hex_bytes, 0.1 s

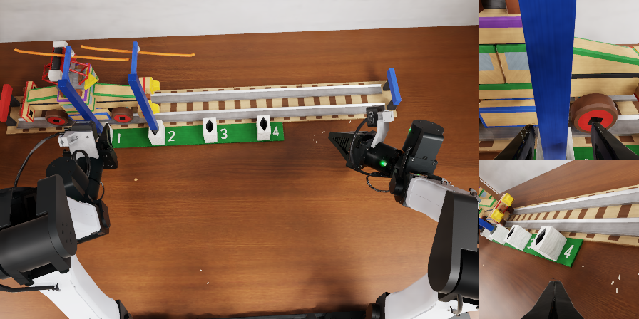R 206 794 373, -76 32 57, 62 62 47, 0. L -328 818 404, -2 21 98, 100 -2 3, 40. Camera 899, 0 93 37, 100 0 0

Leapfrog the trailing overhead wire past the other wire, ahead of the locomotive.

800800800800800800FFF7F88108127E68038029E9
